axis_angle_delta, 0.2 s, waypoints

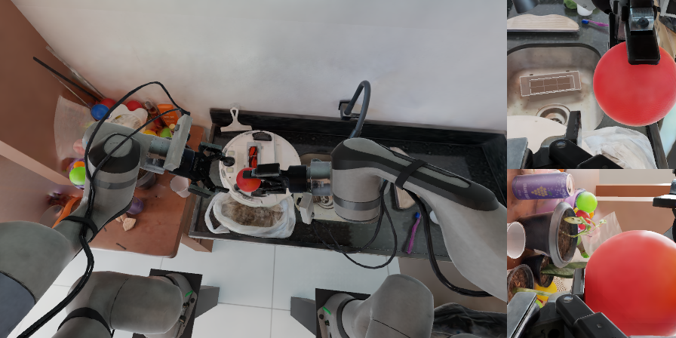R 325 59 341, -1 97 -25, 0 25 97, 68. L 327 107 354, -1 -90 -43, -100 0 2, 87. Camera 66 18 949, 44 5 -90, 10 -99 0

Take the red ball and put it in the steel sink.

right position: 0.0 -4.2 0.4; rotation: 0.14 -0.53 0.84 0.4; gripper: 5.5
left position: 3.3 7.2 1.8; rotation: 0.80 0.00 0.60 8.4; gripper: 8.8
